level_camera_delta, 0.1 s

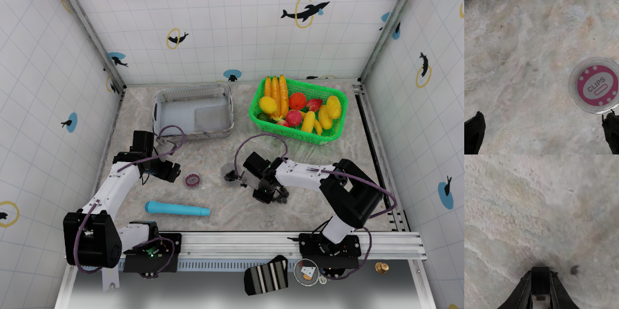R 59 956 357, -15 99 7, 42 0 91, 13. L -286 873 436, 17 91 36, 91 0 -42, 92. Camera 971, -5 87 49, 100 5 0

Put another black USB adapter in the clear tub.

R500479500500500500489 L500500500500500500501
